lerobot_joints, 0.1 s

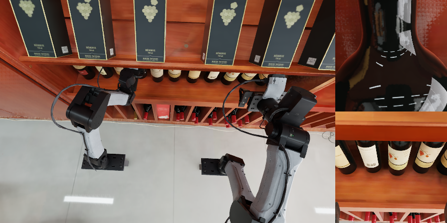R joints -17 52 65 -48 -16 -10, 277 -338 305, 84 3 -55, 3 -100 -1, 98. L joints -20 118 54 63 -17 0, 526 163 160, 100 -5 0, -5 -100 0, 71. Camera -10 -14 837, 33 0 -94, 5 -100 1
{"right_j1.pos": -17.5, "right_j2.pos": 51.6, "right_j3.pos": 64.6, "right_j4.pos": -47.6, "right_j5.pos": -16.2, "right_j6.pos": -10.3, "right_grip.pos": 100, "left_j1.pos": -19.8, "left_j2.pos": 117.5, "left_j3.pos": 54.3, "left_j4.pos": 63.2, "left_j5.pos": -16.6, "left_j6.pos": 0.0, "left_grip.pos": 73}

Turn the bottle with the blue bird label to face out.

{"right_j1.pos": -17.5, "right_j2.pos": 51.6, "right_j3.pos": 64.6, "right_j4.pos": -47.6, "right_j5.pos": -16.2, "right_j6.pos": -10.3, "right_grip.pos": 100, "left_j1.pos": -20.8, "left_j2.pos": 114.3, "left_j3.pos": 53.1, "left_j4.pos": 61.2, "left_j5.pos": -19.1, "left_j6.pos": -0.4, "left_grip.pos": 51}
